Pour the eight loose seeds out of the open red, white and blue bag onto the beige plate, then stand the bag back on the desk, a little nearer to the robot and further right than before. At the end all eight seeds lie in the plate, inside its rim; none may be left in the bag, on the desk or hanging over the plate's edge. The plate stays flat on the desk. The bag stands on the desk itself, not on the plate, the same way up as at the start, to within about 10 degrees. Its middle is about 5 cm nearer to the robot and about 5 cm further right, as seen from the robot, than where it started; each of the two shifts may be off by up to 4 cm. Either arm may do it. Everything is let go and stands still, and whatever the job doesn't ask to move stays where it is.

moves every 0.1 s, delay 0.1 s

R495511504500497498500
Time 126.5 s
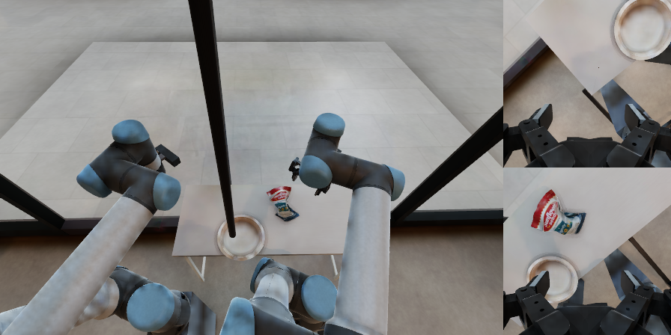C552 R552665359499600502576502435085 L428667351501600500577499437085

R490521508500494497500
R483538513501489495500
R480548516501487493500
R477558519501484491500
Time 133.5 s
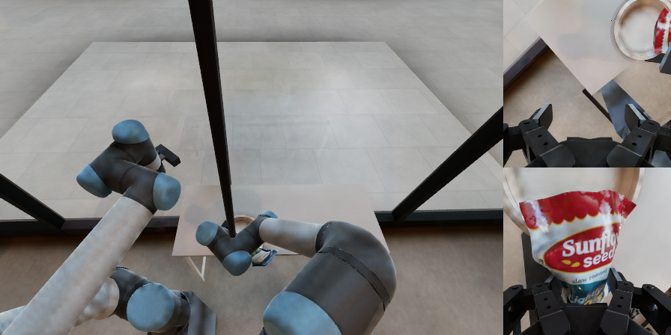C552 R505733325551586510559457568055 L428667351501600500577499437085

hold
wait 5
R499500501497500495490
R499500502494500491490
R497500504490499487490
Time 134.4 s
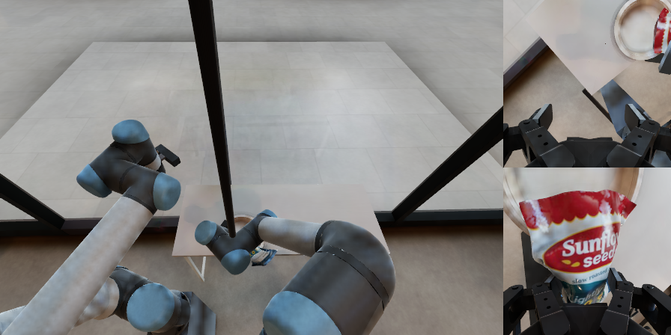C552 R505733325553584508558457569055 L428667351501600500577499437085

R497500505489499485490
R495498506487499484490
R495497507487500484490
R493496507486500485490
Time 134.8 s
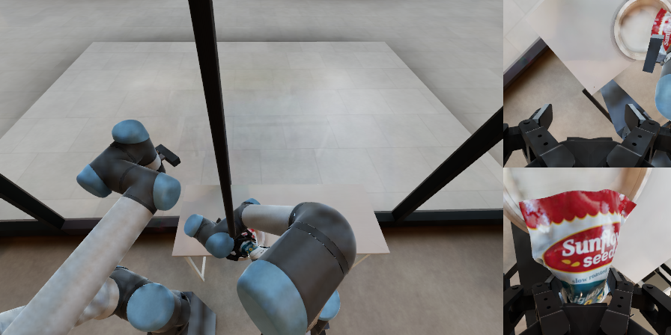C552 R504732327568573498549457576055 L428667351501600500577499437085

R493498507486500485490
R492497508486500485490
R492496508486500485490
R491495509486499485490
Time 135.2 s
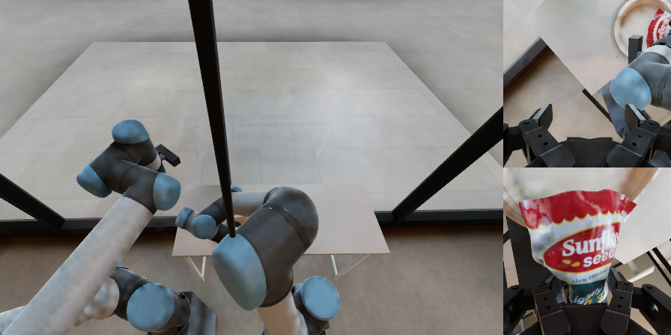C552 R501730330581557486541462583054 L428667351501600500577499437085

R490496509485499485490
R490496510485499485490
R489496510486500485490
R491497508488500487490
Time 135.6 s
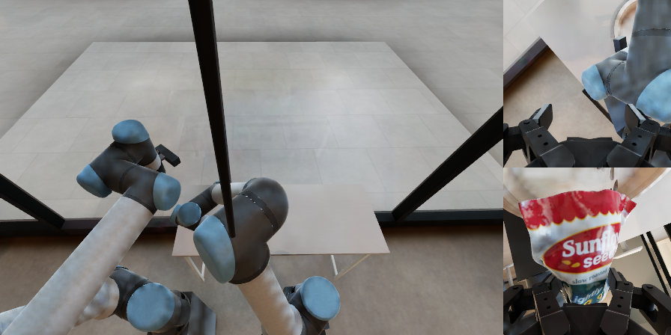C552 R496727334591534477533471590054 L428667351501600500577499437085

R492498507490500489490
R496500503494500494490
R499501501498500497490
R501502499
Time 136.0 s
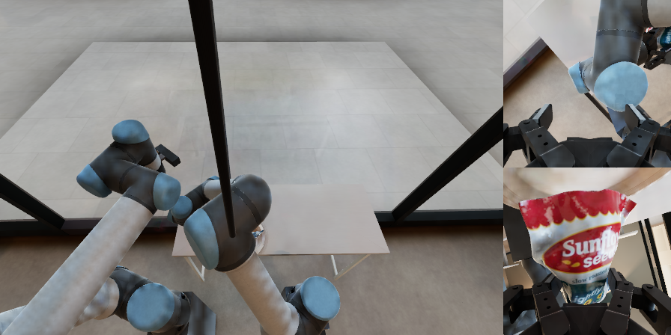C552 R494727336594524475531475592054 L428667351501600500577499437085

hold
hold
hold
hold
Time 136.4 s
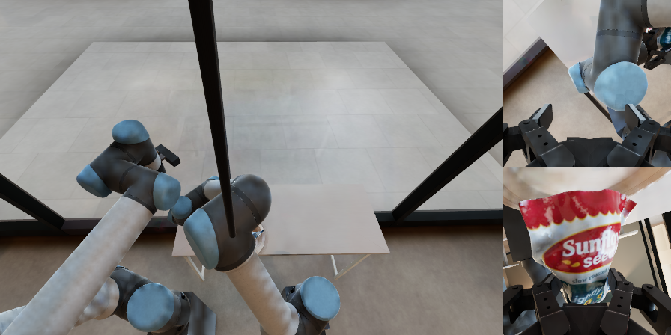C552 R494727336594523475531475592054 L428667351501600500577499437085

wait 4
R504500503504501503490
R509500506509503506490
R517499510516505510490
R523499513520507512490
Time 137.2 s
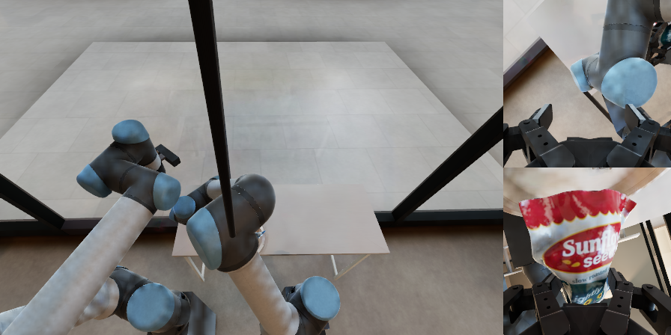C552 R496727337592529474534470589054 L428667351501600500577499437085

R529500516523507514490
R531500518523508515490
R535500520524508515490
R538499522524508516490
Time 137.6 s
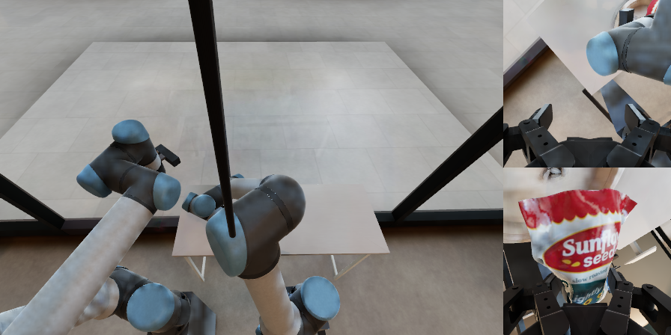C552 R507728342582552478549455575054 L428667351501600500577499437085

R544499525524508515490
R547499527524507515490
R553501530524507515490
R557501532524507515490
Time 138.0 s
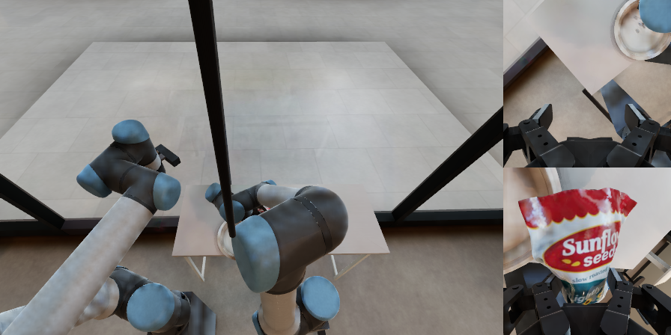C552 R522729352568573489565447554054 L428667351501600500577499437085

R560504534523507515490
R559505533522507514490
R553511530523507514490
R548515527523508514490
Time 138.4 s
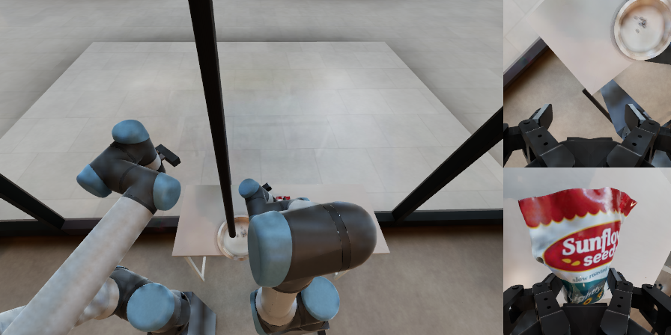C552 R543731364552585507580449532054 L428667351501600500577499437085

R534520520521507513490
R525522514517505511490
R512523507510502506490
R509523504504501502490
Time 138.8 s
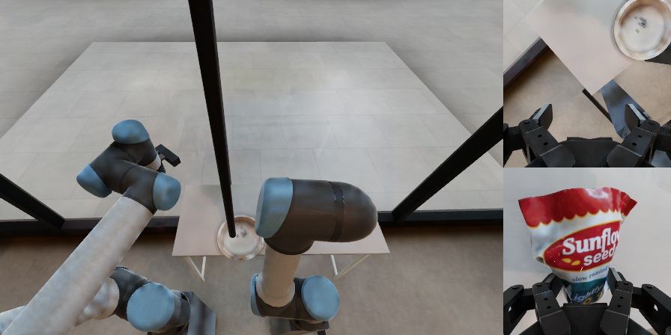C552 R555740372538589526590458512054 L428667351501600500577499437085

R503516502
R503510501
R501503501
hold
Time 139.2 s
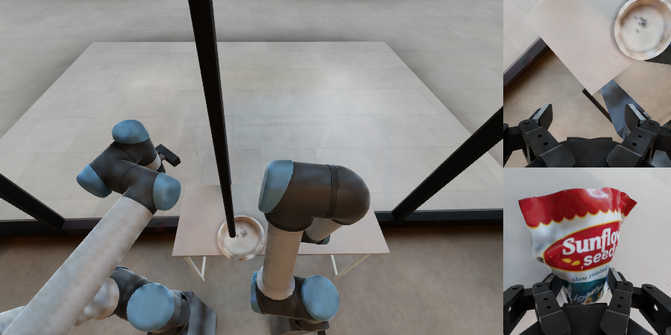C552 R556744372538589526590458512054 L428667351501600500577499437085

hold
hold
R501499501500499500531
R500499501500499500531
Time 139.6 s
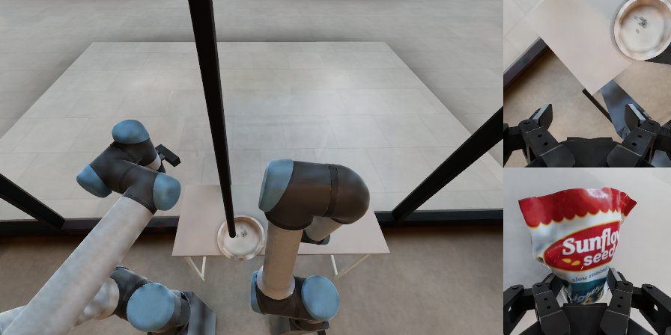C552 R556744372538589526590458512054 L428667351501600500577499437085

R500499501500500500531
R500499501500500500523
R498490499500501500510
R496481498
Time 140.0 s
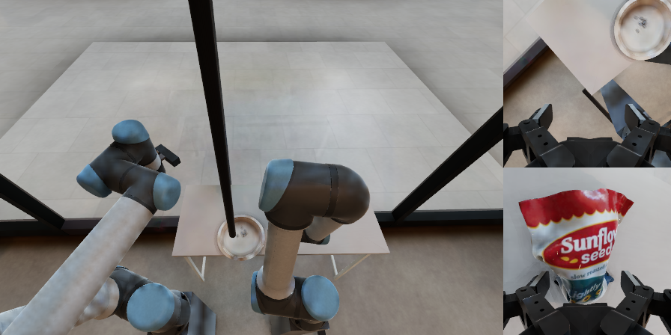C552 R556744372538589525590458513085 L428667351501600500577499437085

R490466496499501503500
R486457496498500506500
R479450494496501512500
R474449493494501516500
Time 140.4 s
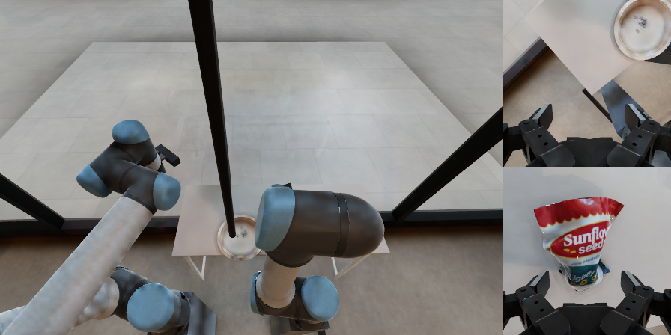C552 R551731369532592521592464514085 L428667351501600500577499437085

R469451491492502519500
R466453491492502519500
R470464492493502515500
R475473494495501511500
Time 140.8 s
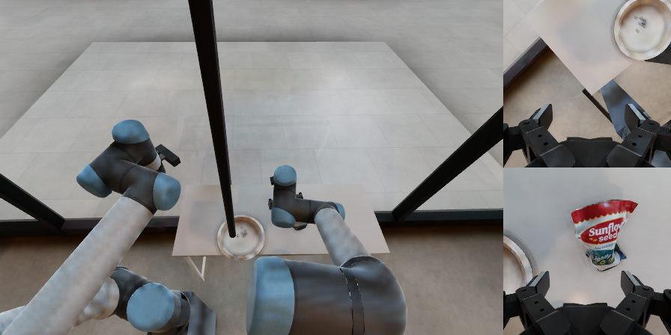C552 R541716366513599511598486515085 L428667351501600500577499437085

R487486498498500505500
R495493500
R500498501
hold
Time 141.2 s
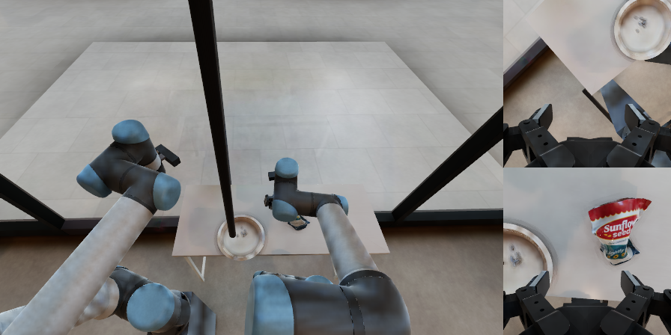C552 R536711365506600507599493515085 L428667351501600500577499437085

hold
hold
hold
hold
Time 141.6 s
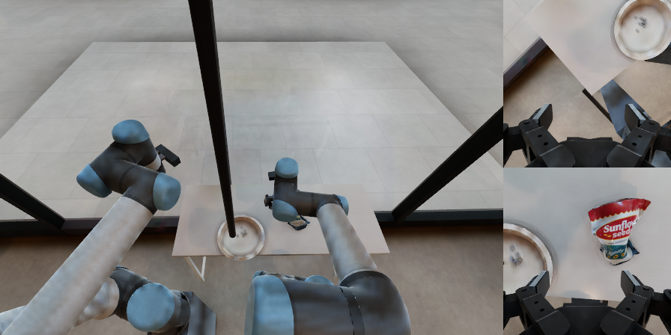C552 R536711365506600508599493515085 L428667351501600500577499437085

hold
hold
hold
hold
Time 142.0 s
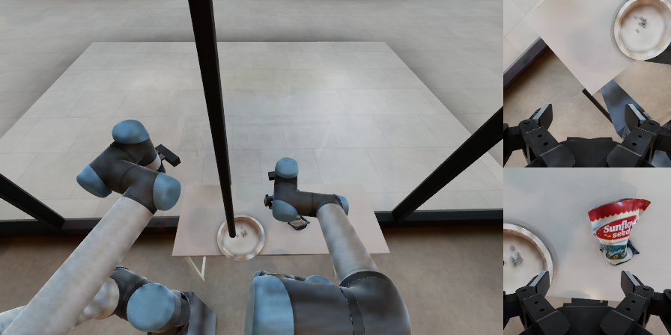C552 R536711365506599508599493515085 L428667351501600500577499437085

hold
hold
hold
hold
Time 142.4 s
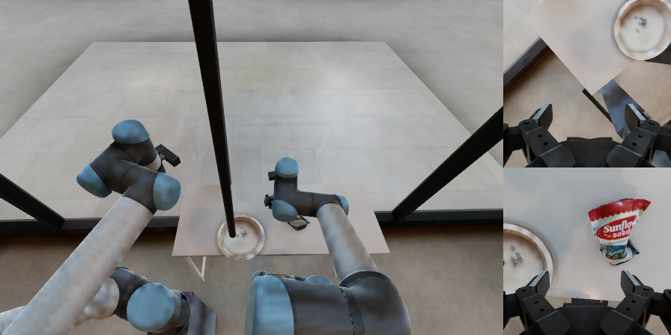C552 R536711365506599508599493515085 L428667351501600500577499437085

done
